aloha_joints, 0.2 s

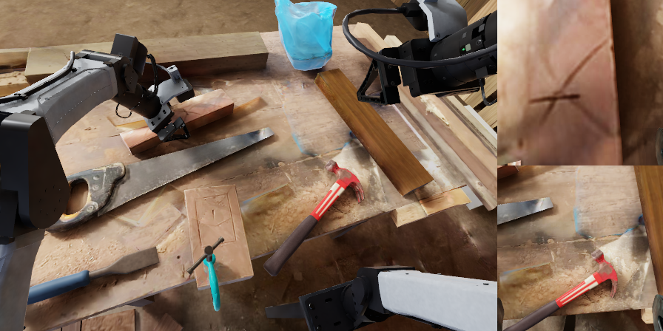R joints -12 77 99 -85 -5 -11, 274 -322 319, 46 0 -89, 1 -100 0, 98. L joints -21 148 127 -48 29 45, 506 -2 32, 12 -56 -82, -95 -30 7, 98. Camera 53 1 567, 46 -24 -85, -26 -96 13
[-0.372, 2.588, 2.225, -0.844, 0.501, 0.779, 1.00, -0.205, 1.348, 1.723, -1.481, -0.094, -0.193, 1.00]

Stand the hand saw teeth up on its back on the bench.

[-0.335, 2.341, 2.001, -0.831, 0.507, 0.812, 1.00, -0.205, 1.348, 1.723, -1.481, -0.094, -0.193, 1.00]
